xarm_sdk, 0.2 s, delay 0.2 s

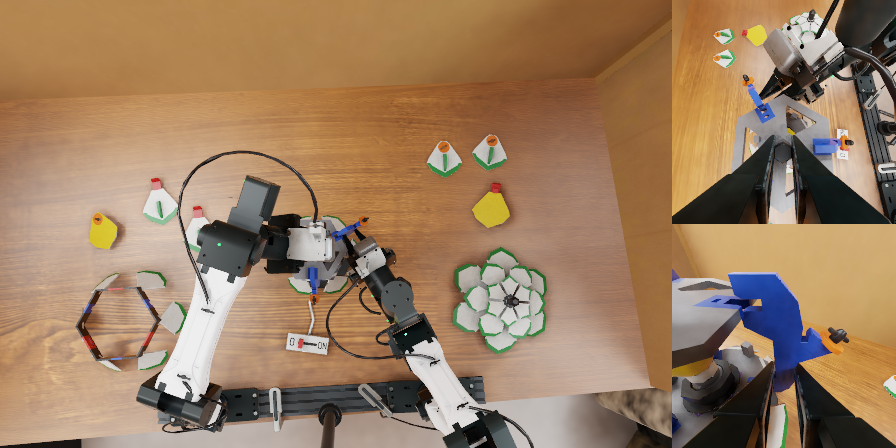R 363 -76 165, 86 46 -24, 48 -88 4, 19. L 335 3 249, -5 -62 -79, -100 5 3, 16. Camera 271 -28 1115, 12 -2 -99, -4 -100 1
right.set_servo_cartesian([362.8, -75.9, 165.0, 169.9, -75.7, 38.4])
right.set_gripper_position(169)
left.set_servo_cartesian([335.0, 3.3, 249.1, 178.1, -38.1, -91.9])
left.set_gripper_position(141)

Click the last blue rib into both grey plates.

right.set_servo_cartesian([357.6, -65.8, 163.7, 171.9, -75.4, 38.6])
right.set_gripper_position(0)
left.set_servo_cartesian([334.9, 3.1, 249.1, 178.1, -38.2, -92.0])
left.set_gripper_position(122)
